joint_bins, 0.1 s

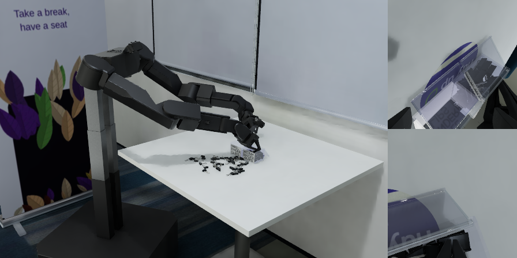R joints -61 -10 66 -25 -42 4 32, 666 102 54, 59 37 -72, 65 -75 15, 1. L joints 45 -29 -29 49 113 35 -58, 598 263 58, 40 -72 -56, 62 -24 75, 60. Camera 987 -1670 802, -32 88 -34, 94 34 0

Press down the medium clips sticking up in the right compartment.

127 128 134 128 122 126 128 3 128 128 128 128 128 128 128 154
